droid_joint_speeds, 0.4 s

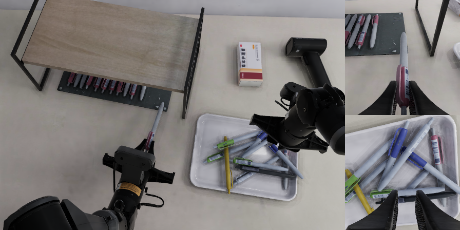R joints 11 105 -69 4 58 29, 332 -224 103, 3 8 -100, -33 -94 -9, 19. L joints -56 120 -32 -46 -57 6, 320 71 64, 88 -20 -43, -23 -97 -2, 12. Camera 81 0 877, 37 2 -93, 5 -100 0

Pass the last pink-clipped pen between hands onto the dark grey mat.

[-0.16, 0.23, -0.10, -0.13, -0.04, -0.49, 0.80, 0.52, 0.41, -0.58, 0.36, 0.10, 0.05, 1.00]
